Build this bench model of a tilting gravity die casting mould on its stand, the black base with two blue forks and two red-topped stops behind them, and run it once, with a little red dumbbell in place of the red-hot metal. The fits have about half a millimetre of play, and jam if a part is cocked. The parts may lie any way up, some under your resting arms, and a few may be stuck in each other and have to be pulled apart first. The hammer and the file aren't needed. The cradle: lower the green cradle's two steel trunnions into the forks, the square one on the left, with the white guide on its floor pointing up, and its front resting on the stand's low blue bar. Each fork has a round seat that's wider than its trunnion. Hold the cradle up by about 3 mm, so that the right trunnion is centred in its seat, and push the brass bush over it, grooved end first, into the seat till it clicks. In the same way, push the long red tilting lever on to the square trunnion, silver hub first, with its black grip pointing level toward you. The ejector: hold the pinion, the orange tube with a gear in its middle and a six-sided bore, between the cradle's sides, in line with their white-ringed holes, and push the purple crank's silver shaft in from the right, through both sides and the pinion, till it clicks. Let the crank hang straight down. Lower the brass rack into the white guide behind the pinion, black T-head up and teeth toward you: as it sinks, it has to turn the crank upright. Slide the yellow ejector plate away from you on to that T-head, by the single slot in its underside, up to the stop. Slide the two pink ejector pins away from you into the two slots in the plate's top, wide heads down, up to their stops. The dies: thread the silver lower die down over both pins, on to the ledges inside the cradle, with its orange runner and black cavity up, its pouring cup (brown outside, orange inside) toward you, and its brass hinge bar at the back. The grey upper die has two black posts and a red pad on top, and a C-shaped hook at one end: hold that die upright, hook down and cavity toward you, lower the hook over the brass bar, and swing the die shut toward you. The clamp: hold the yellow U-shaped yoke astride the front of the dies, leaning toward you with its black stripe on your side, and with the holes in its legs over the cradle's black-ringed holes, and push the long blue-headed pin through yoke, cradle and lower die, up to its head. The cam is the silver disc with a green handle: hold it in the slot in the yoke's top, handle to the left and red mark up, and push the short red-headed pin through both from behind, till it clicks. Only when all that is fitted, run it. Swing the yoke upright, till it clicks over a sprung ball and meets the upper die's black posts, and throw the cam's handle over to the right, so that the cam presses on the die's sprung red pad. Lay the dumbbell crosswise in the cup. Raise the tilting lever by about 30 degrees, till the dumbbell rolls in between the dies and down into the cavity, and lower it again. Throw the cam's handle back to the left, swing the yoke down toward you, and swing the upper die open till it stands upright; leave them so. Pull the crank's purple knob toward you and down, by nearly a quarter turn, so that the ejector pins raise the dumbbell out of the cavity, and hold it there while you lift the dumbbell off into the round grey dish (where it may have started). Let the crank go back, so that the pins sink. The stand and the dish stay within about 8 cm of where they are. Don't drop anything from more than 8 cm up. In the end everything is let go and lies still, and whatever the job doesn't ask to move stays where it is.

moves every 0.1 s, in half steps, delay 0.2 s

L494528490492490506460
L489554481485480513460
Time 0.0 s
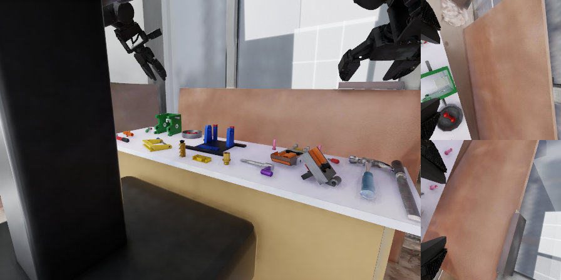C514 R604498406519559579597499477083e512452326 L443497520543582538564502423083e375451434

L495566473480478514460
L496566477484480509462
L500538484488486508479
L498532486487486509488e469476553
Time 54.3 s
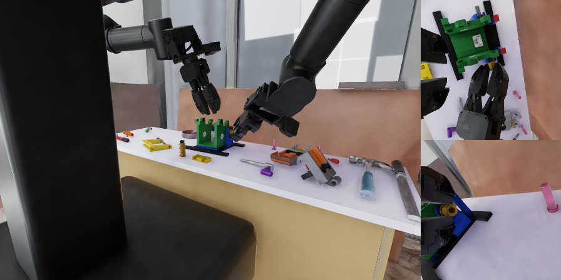C514 R520541449470551581463572441024e555440347 L501521431537593505563479425026e399452458

R503506495
R503506495
R503506495
R503506495
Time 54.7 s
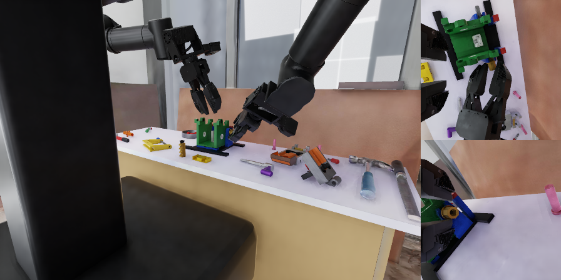C514 R520540449470551581463572441033e555440346 L501521431537593505563479425032e398452458

R515490471 L475504511497486503500
R524474448 L452510520495472504500
R525482452 L456512513495478504500
R519478458 L457510511494478502500
R524466451497502497500 L450510521493470504500
R527478458496504495500 L456510516495478504500
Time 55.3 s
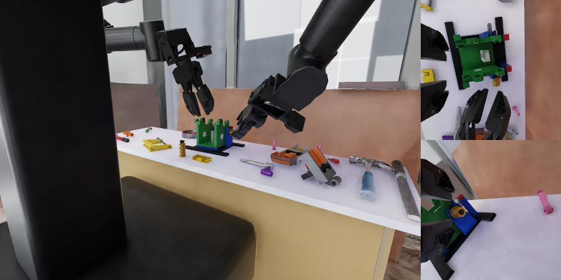C514 R522535442469551581463572441033e558435341 L494523435534594508574479436032e391451456

R511492482 L455510515495476504500
R505502493 L443512522493466504500
R512506492 L430516526492462506500e442486465
R512508492 L431514524492462506500e446486464
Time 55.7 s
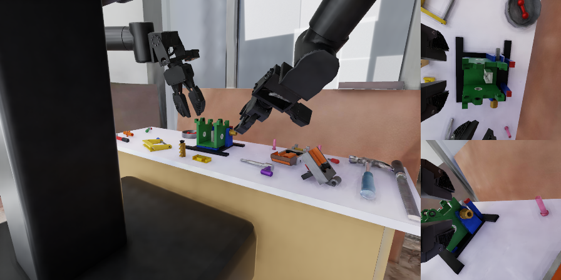C514 R524530437470551581463572441033e561429336 L485525439530595510585478453032e382449453

R510508494 L433516523491462505500
R510508494 L431516524491462505500
R510508494 L431514524492464506500
R510506494 L431514524494464505500
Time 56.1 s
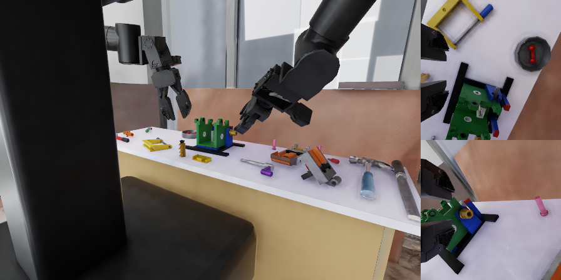C514 R524530437471551581463572441033e561429336 L471528445523596513596480479032e372446447

R510506494 L433516523493462504500
R508506494 L432516521491462505500
R506506495 L433514523492464506500
R506506495 L433514526492464506500e471482472
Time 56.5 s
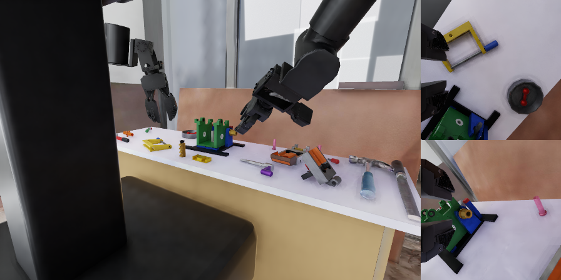C514 R524530437471551581463572441033e561429336 L457531451516598513598483507032e364441444

R506506495 L434514524493462504500e471484469
R507506496 L434514524493460504500
R505504496 L431514524492462506500
R503502497 L432514529492462506500
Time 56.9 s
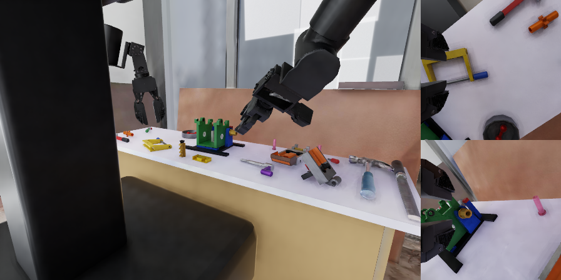C514 R525531437471552581463572441033e561429336 L443534456510599511593487534032e359438439

L434514527494462505500
Re494504492 L433514526494464505500
Re494504492 L458510515495480504500
L463508515497482503500e493496482
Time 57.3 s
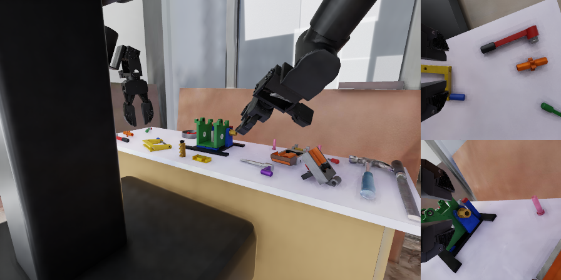C514 R525531436472552581463572441033e561429336 L430537462503600508580493559032e355435437

L460508515494476502500e493496480
L458510515495476504500
L477504509498486501500
L483504504498488501500
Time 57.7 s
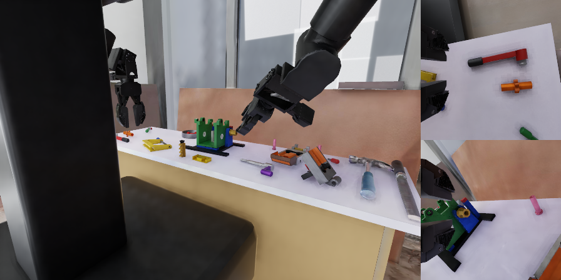C514 R525531436472552581463572441033e560429335 L422539465500600505570497571032e353433435

L480506507497488503500
L480506507497488503500
L484504506498490501500
L487502503497492500500
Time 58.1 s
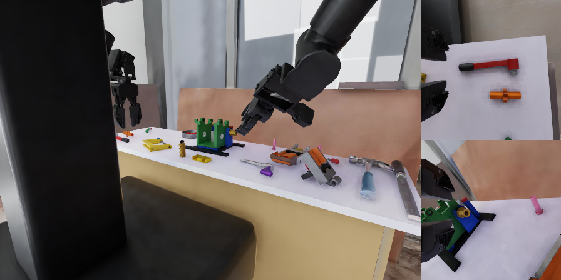C514 R525531436472552580463572441033e560430335 L417540467498600503564499577032e353433434

L488502502497492500500
L488502505498492501500
L488504502498494501500
L488504502498494501500
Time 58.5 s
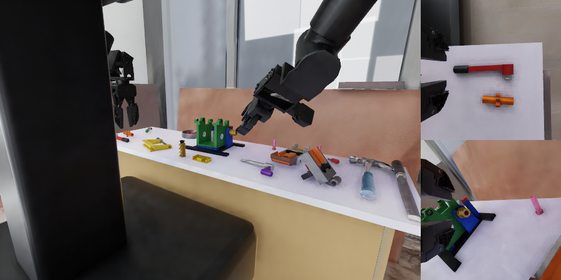C514 R525531436472552580463572441033e560430335 L415540468498600502559500580032e352432433

L493502501
hold
hold
hold
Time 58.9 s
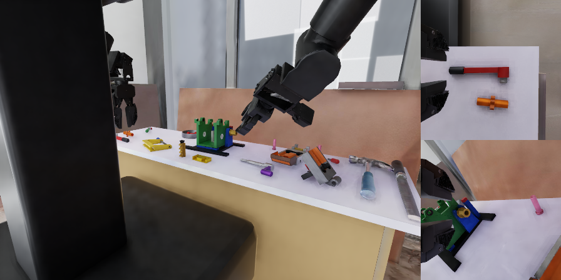C514 R525531436472552580463572441033e560430335 L413541469497600501557501582032e352432433

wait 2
L500506500
L500510500
L501512502
L503512497
L503512497
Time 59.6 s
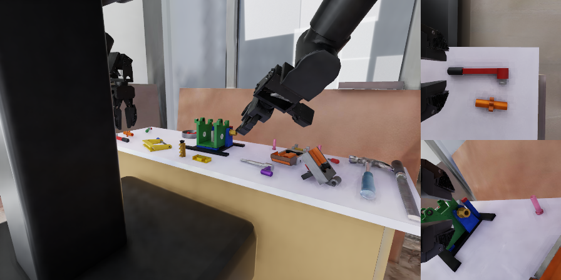C514 R525531436472552580463572441033e560430335 L413542469497600501556501583032e353433432

L504512499
L503510500
L503510500500500500500
L503512500
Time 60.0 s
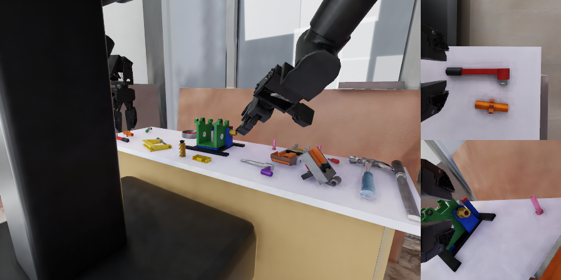C514 R525531436472552580463572441033e560430335 L413544469497600501556501583032e354434432

L503512500
L503512500
L504512499500500500500
L504512499
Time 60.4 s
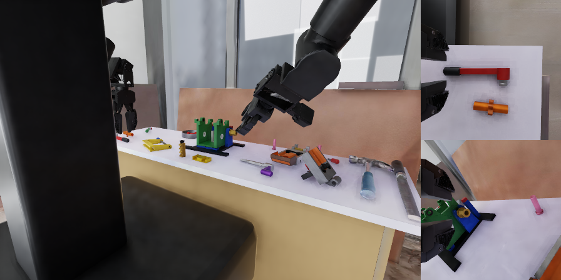C514 R525531436472552580463572441033e560430335 L413547469496600501556501583032e355435432

L503510500
L501510502
L503512500
L502512499
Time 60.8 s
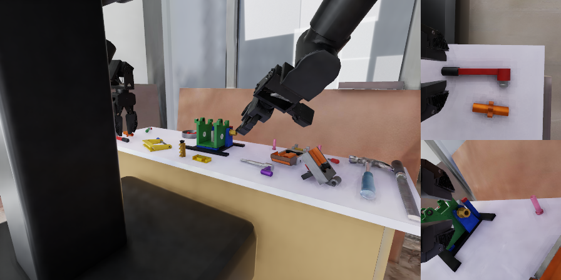C514 R525531436472552580463572441033e560430335 L413549469496600501556501583032e356436432

L503512497
L503512500
L503512500
L503512500
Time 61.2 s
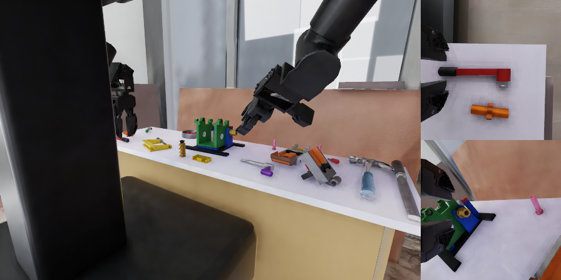C514 R525531436472552580463572441033e560430335 L412551469496600501556501583032e357437431

L503512497
L504512499
L503512500
L503512500
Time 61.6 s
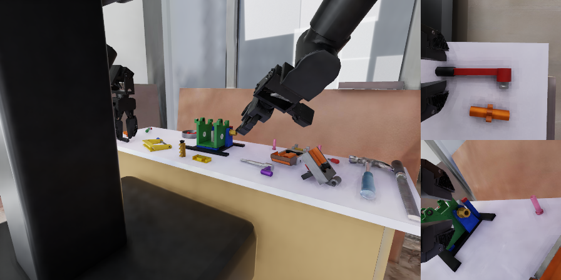C514 R525531436472552580463572441033e560430335 L412553469496600501556501583032e358438431

L502510499
L503506497
L504502499
hold
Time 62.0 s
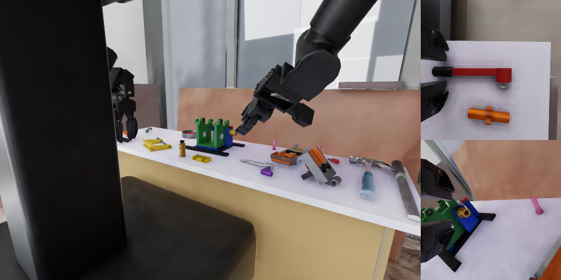C514 R525531436472552580463572441033e560430335 L412555469496600501556501583032e359439431

hold
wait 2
L500500500500500500468
L500500500501500502468
L500500500501500502477
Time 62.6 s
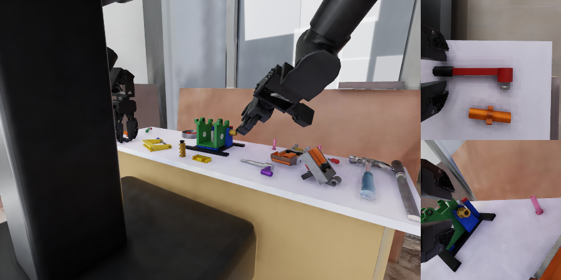C514 R525531436472552580463572441033e560430335 L413556469496600501556501583027e359440431

L497502497500500500484
L497502497500500500484
L497502497500500500484
L497456497
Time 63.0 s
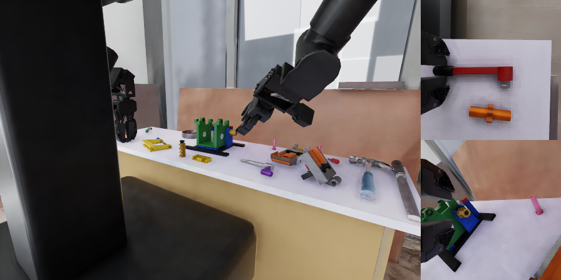C514 R525531436472552580463572441033e560430335 L413555470496600502556501583017e358439431

L497412497
L500436506
L498480504
L496498498
hold
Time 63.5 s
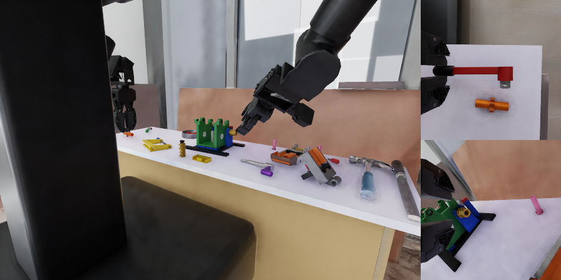C514 R525531436472552580463572441033e560430335 L413545469496600502556501583017e354435432

L497498503
L497498503
hold
hold
hold
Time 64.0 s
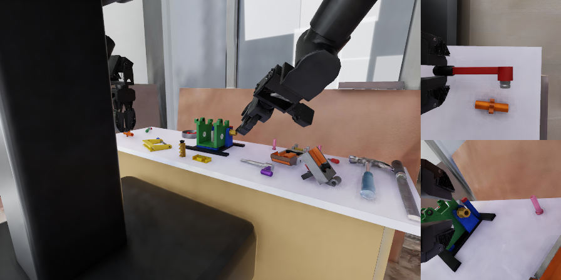C514 R525531436472552580463572441033e560429335 L413544469496600502556501583017e354435432

R494496500504488492500 L522500495500516500490
R487492498507476481500 L542500488499532498490
R492490499508472475500 L554500483497538500490
R492490499508474475500 L551500483498538501490
R491490502509474477500 L554500483499538498490
R489490499509472477500 L551500483499538498490
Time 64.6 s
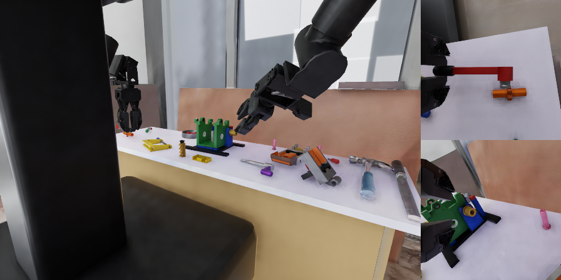C514 R522530435465553577484578440033e561428336 L421544466496600502572502569017e356436436

R492488499508472475500 L550500484499538498490
R489488499508474475500 L552500484499540498490
R488488502511474475500 L551500486500538500490
R489490499509474477500 L552500484500538500490e529522512
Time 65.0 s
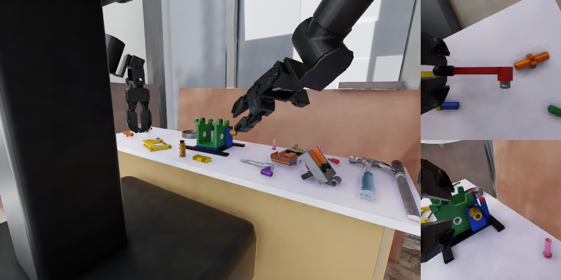C514 R519529435459555573511582444033e563426337 L431544463498600501589502546017e360438441

R492488499509474477500 L555500482499538498490
R490488501509472477500 L554498483499538498490
R487488500509472477500 L554498486499538498490
R487488500509474477500 L557500483499538498490
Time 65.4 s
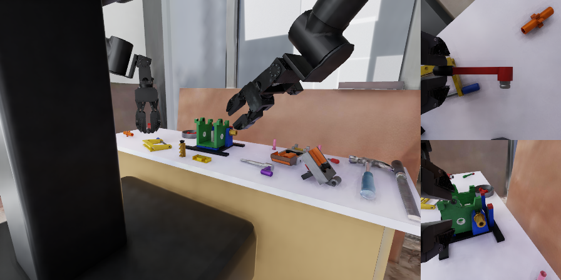C514 R516527434455558568537581455033e565425337 L441544459498600502598502520017e365442444

R489488499508474475500 L557500483499538498490
R489488499508472475500 L557498483497538500490
R487486500509472477500 L555498485500538500490
R486488499509474477500 L557498483499538498490
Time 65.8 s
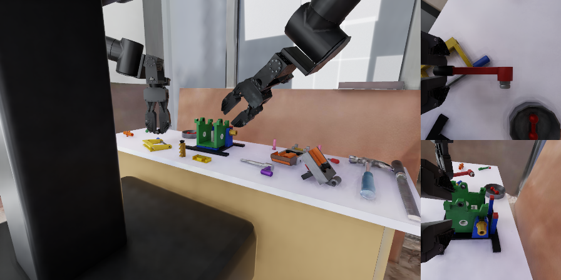C514 R514526434453563562559575469033e566423339 L452543456498600501600502492017e373446449

R486488499509474477500 L555500482499538498490
R486488499507474478500 L554498486499536498490
R493490501505484488500 L533498490500522500490
R496492501505488490500 L528498492500518500490
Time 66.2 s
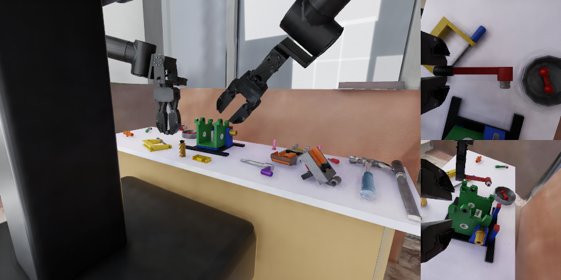C514 R511524433453568557576564487033e567421340 L462543452499600501594501465017e382449453

R496496498502486487500 L527502488500522500490
R494494500504486489500 L531498490499520498490
R494492502505488490500e497502497 L525498492499516498490
R494494500500492494500 L517500496499510498490
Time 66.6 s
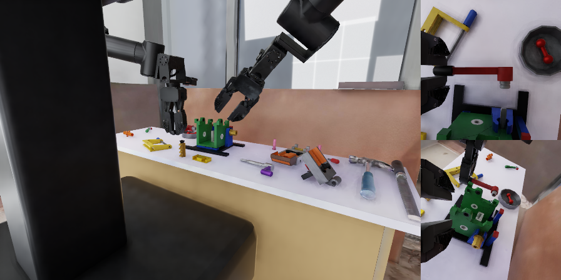C514 R510523433453570554582557497033e568421341 L468543450499600501588501452017e388450456

R492492499502488490500 L509500495
R490492501507482484500 L505500496
R488490502507482486500 L503500495
R487490500505482488500 L503500495
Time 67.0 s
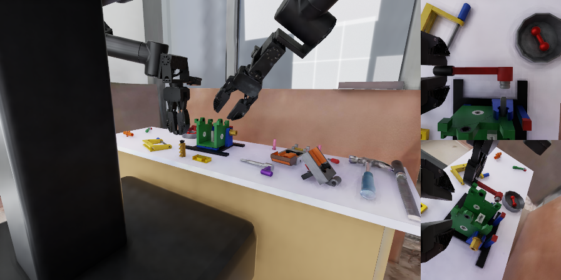C514 R509523432454573551587550506033e568421341 L470543450500600501585501447017e391450457

R490492501505482485500 L502500496e505496512
R488490502505482485500 L503500495e506496513
R491492502504490492500
R494494502
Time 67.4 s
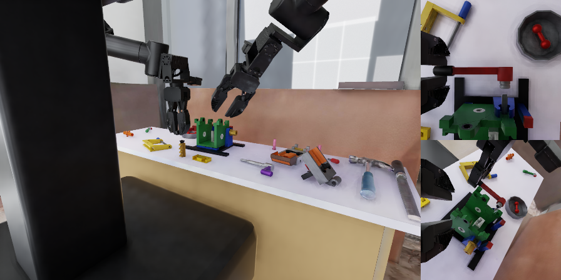C514 R507522432456576548590539520033e569420343 L471543449500600500585500447017e392450458

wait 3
L503498497
L506498495496502498490
L509496492495504497490
L507498496
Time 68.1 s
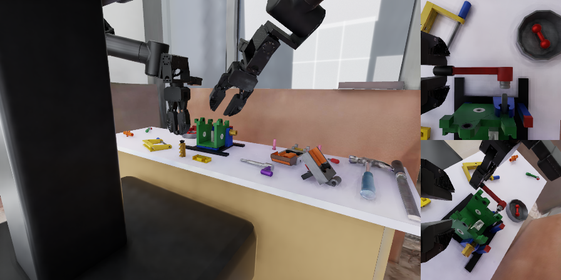C514 R506521432456577547590537523033e569420343 L471543449500600499584500446017e392450459

L507500496
L509500495
L508500494
L508500494
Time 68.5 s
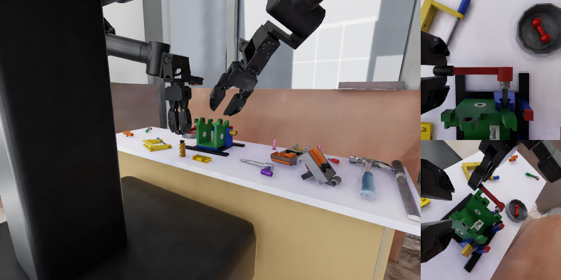C514 R506521432456576547590537523033e569420343 L472542448501600498584498445017e393450459

L510500494
L509500495
L509500495
L509502495e509498508
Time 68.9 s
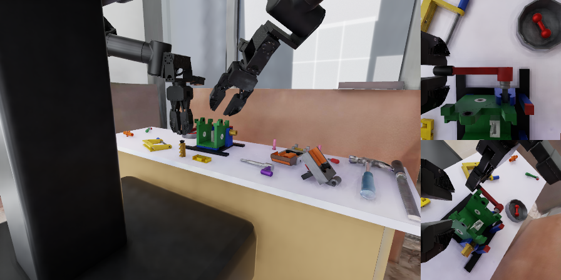C514 R506521432456576547590537523033e569420343 L474542447501600498584498445017e394450459

L509500495e509496511
L506500498503500497490
L502502499506500495490
hold
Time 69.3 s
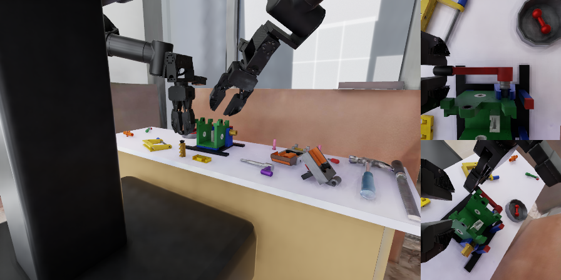C514 R506521432456576547590537523033e569420343 L476542446502600498584498445017e395450460

L499500496
hold
hold
hold
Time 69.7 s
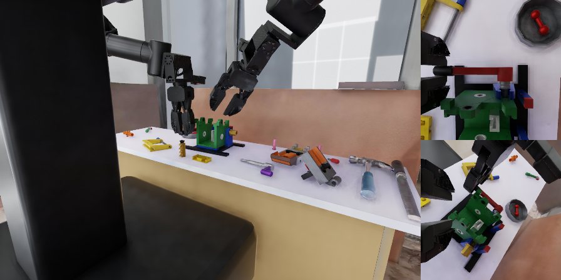C514 R506521432457577547590537523033e569420343 L476542446503600500584497445017e394450459

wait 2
L500498497
L505498496
L509498495
L512500492499502498490
L513498491
L513498491499504498490
L517498489
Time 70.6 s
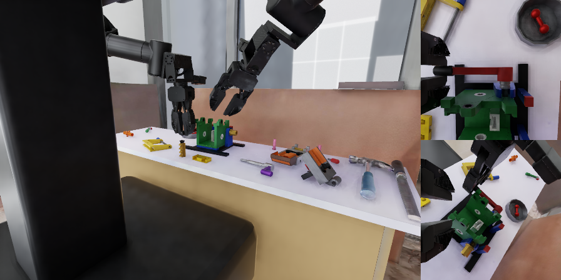C514 R506521432457577547590537523033e569420343 L476542446503600500584498445017e395451459

L517498489
L513498491499504498490
L512498492e511498509
L509498492
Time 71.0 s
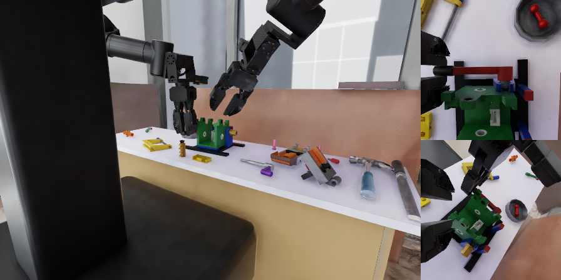C514 R506521432457577547590537523033e569420343 L478542445503600500583498444017e397451459

L508498494
L506498495
L506498495
L506498495
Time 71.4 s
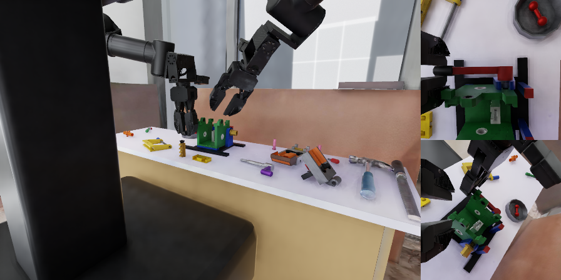C514 R506521432457577547590537523033e569420343 L479542444503600500582498443017e398451460

L505498496
L505498496
L505498496
L505498496
R500500500500500500495 L505498496500500500515
R500500500500500500495 L505498496500500500515
L502500499500500500512
L494502505501500502505
L494502505
L494504505
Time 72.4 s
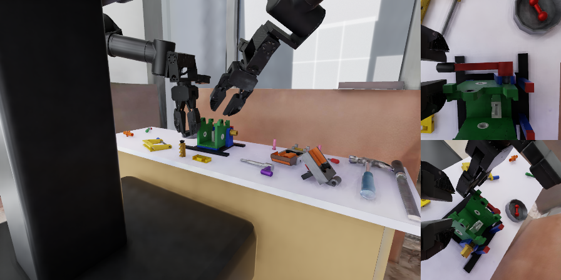C514 R506521432457577547590537523029e569420343 L480542443504600499582496443029e398451460

L494504505
L494504505
R508504494497514503500 L491474508
R512508487494528505500 L489444509
R507510484494520505500 L495452510
R505508485492520506500 L496452508
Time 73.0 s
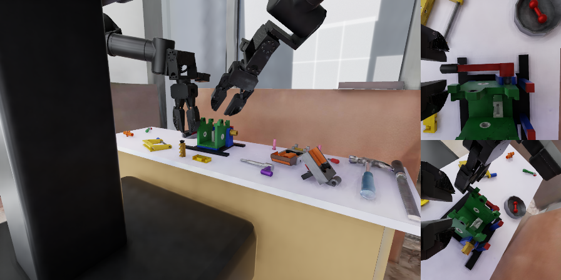C514 R508521432459577550591538515029e569420342 L479538443503600500582497442030e397450460

R512508487491530505500 L494438508
R507508486493520504500 L498450507
R504508483494522505500 L498482510
R513510484492532506500 L495498507e501488520
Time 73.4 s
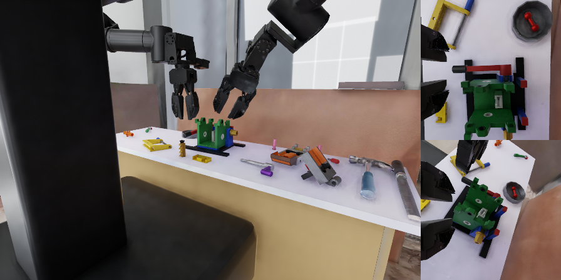C514 R510523429466578552591542497029e568420338 L479527443504600500582497442030e395449462

R511514475489536509500 L497500505e502486524
R512512477489536509500 L497500505
R512512477490534506500 L495502504
R513512478490534506500 L495502504
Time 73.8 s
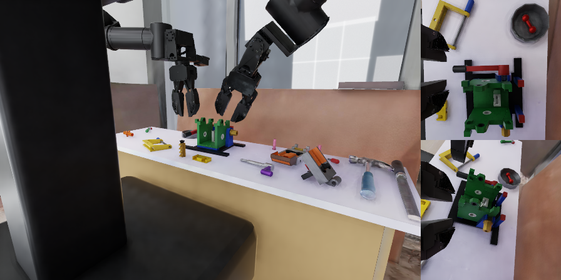C514 R513525426474580554585545474029e566420335 L479525444504600500582497443030e395447465

R510510478489536509500 L495502504e501488517
R513512478491536508500 L495502504e504486520
R510512478490536506500 L495500507
R510512478488534508500 L497500505
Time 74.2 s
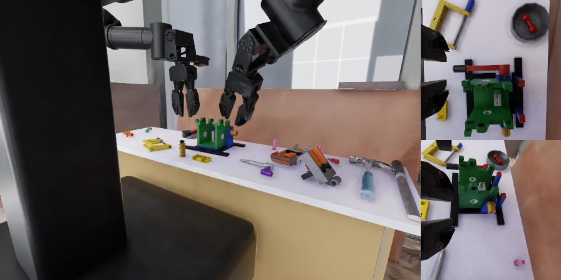C514 R516527422485583554573546449029e565420331 L479525444504600500582497443030e395446467

R506510482492534509500 L495502504
R510510481491536508500e480516483 L495502504
R507512478489536509500 L495502504e504488517
R509510482491536508500 L495502504e505486522
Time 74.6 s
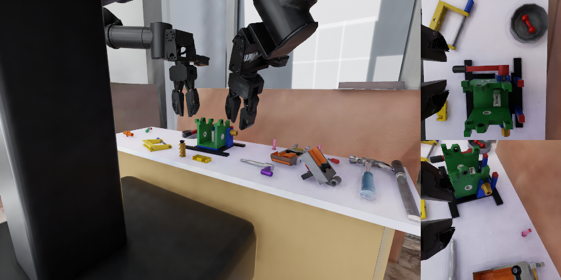C514 R520529418495586550555544429029e562422329 L479525444504600500582497443030e395445468

R510512481491536508500 L495500507
R507510484491536508500 L495500504
R510510481491536508500 L497502503
R509510482491536508500 L495502504
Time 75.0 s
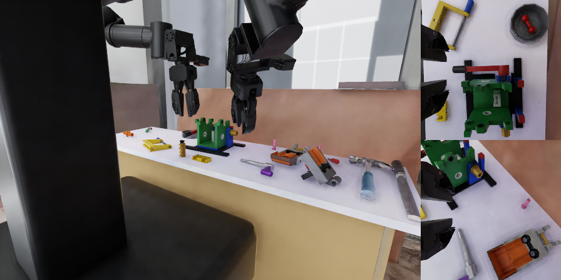C514 R523532414503590544531541414029e559425326 L479525444504600500582497443030e396443470

R510512481491536508500 L495502504e506488516
R507510484491534508500 L497502505e506486519
R510510481491534508500 L497500505
R510510484491536508500 L497502505
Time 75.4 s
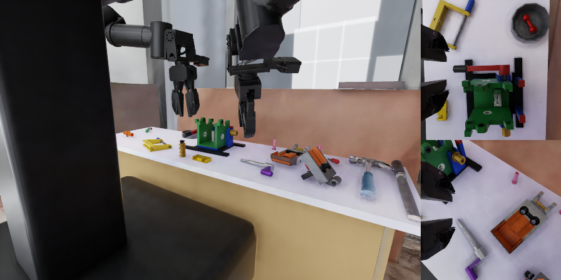C514 R527534410509593535505535406029e556429326 L479525444504600500582497443030e397442472

R511510482491536508500 L495502504
R510510484491536508500 L495502504
R511510482490536506500 L495502504e504488515
R513510484491536508500 L495502504e507486518
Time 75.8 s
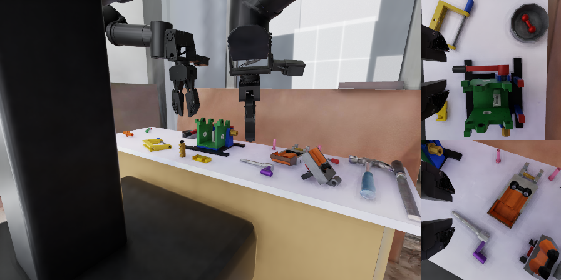C514 R530536406512596526479528406029e552433326 L479525444504600500582497443030e397442473

R514512483491536508500 L497500505
R516512481490538506500e468524496 L497500505
R507508489495522504500e475518495 L495500504
R507508489495518504500 L495502504
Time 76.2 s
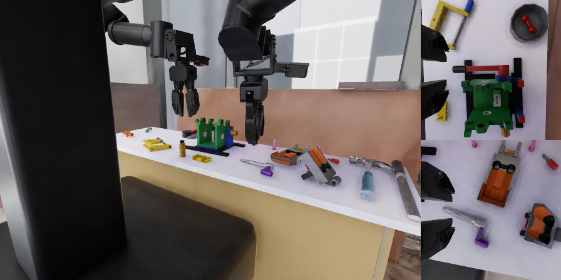C514 R533538402513598515453519414029e548437327 L479525444504600500582497443030e398440475

R510508487493522504500 L495502504e506490513
R508506491495522504500 L495502504e507488515
R503504495497514503500 L497500505
R505504493497512503500 L497502505
